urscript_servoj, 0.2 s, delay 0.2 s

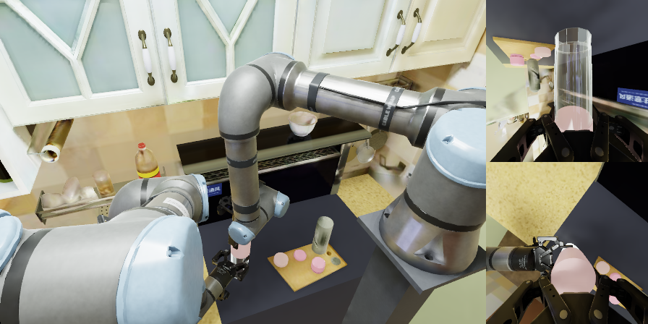R joints -54 -181 -94 6 94 -3, 467 -110 271, -3 7 -100, 62 -78 -7, 77. L joints -102 -214 -58 -92 -50 3, 466 -108 198, 61 -79 -5, 79 61 2, 74. Camera -214 114 1203, 75 -26 -61, -32 -95 0
servoj([-0.9494, -3.1632, -1.6409, 0.1084, 1.6458, -0.0539]) # right
rq_move(29) # right
servoj([-1.7767, -3.7314, -1.0109, -1.6039, -0.8720, 0.0526]) # left
rq_move(40) # left

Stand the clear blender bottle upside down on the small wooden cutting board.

servoj([-0.9503, -3.1675, -1.6416, 0.1113, 1.6463, -0.0548]) # right
rq_move(147) # right
servoj([-1.7741, -3.7315, -1.0144, -1.6011, -0.8699, 0.0528]) # left
rq_move(0) # left
